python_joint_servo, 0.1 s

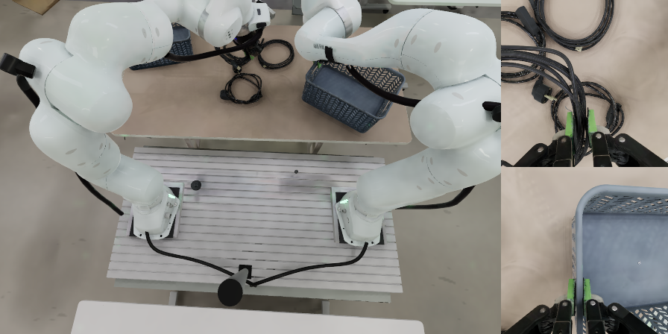R joints 12 -3 17 -122 -16 117 69, 479 -204 147, 10 -23 -97, -52 -84 15, 7. L joints -20 0 -16 -120 1 136 -1, 500 50 160, 22 -15 -96, -55 -83 0, 17. Camera -232 20 933, 35 1 -94, 4 -100 0
right.servo_j([0.205, -0.059, 0.301, -2.137, -0.272, 2.037, 1.211])
right.gripper.move(0.007)
left.servo_j([-0.349, 0.003, -0.275, -2.086, 0.024, 2.367, -0.011])
left.gripper.move(0.017)

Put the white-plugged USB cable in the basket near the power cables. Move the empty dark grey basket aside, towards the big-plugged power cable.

right.servo_j([0.218, -0.047, 0.323, -2.130, -0.266, 1.991, 1.394])
right.gripper.move(0.000)
left.servo_j([-0.325, -0.018, -0.250, -2.092, 0.031, 2.346, -0.036])
left.gripper.move(0.000)
